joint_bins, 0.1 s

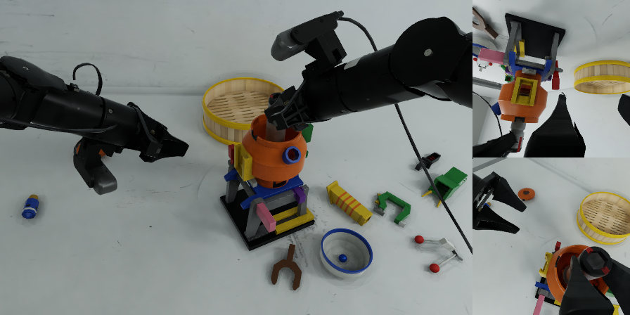R joints 23 97 -81 27 32 -36, 424 -50 238, 57 52 -64, 69 -72 2, 30. L joints -5 103 -75 -58 46 -102, 433 122 171, 42 -64 -64, 78 62 -11, 63. Camera 14 19 515, 74 -1 -67, 0 -100 1

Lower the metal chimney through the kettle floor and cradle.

128 128 128 128 128 128 70 128 128 128 128 128 128 160
